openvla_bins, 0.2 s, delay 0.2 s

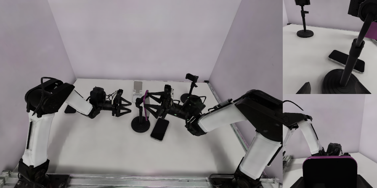R 33 28 606, -94 -33 6, 27 -64 72, 70. L -69 74 770, 99 9 10, 3 56 -83, 60. Camera 672, 2 -75 -66

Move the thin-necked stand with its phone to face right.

128 128 128 128 128 128 79 128 128 124 131 132 129 162
